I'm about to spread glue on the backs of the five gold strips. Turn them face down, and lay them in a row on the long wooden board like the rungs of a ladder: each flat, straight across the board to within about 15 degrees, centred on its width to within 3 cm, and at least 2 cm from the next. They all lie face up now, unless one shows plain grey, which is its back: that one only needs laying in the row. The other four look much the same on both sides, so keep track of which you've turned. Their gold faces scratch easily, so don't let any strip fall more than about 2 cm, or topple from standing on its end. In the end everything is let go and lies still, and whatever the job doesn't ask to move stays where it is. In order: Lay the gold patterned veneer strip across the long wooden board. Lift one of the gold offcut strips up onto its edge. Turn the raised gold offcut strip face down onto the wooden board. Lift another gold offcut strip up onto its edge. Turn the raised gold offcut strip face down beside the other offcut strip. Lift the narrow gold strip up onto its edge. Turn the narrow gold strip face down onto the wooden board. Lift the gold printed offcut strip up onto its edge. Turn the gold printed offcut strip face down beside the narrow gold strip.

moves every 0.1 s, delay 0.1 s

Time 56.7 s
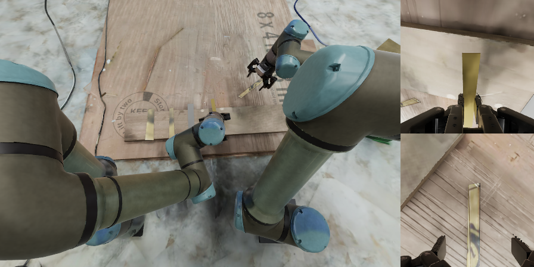C569 R568687389481598504435484574086 L516681340510581558402520490016

R505507504498501492460 L495508496502502509490
R504506504498501493470 L496506496501502507490
R503506502499501494487 L496506497501501507490
R502506502499501495493 L497506497501501506490
R503505503499501495500 L498506497502501506490
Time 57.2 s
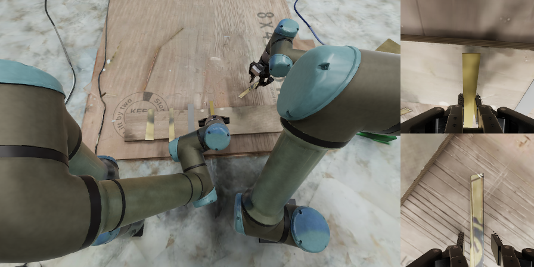C569 R570690391492600502435493576039 L514684338502580560401508492016

R502505502498501495500 L497506497501501505490
R502504502499501495500 L497505497501501505490
R501504501499501496500 L497505498501501504490
R501503502 L499503498501501503490
R501503502 L498504498
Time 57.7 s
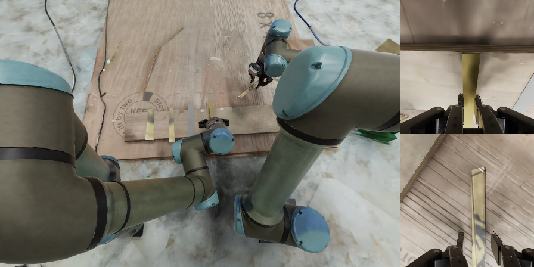C569 R571692391500600501436499577039 L513686337498579561400502494016

R501503501 L498504498
R501503501 L498504498
R501503501 L499503499
R501504501 L499503499
R502503502 L499504499
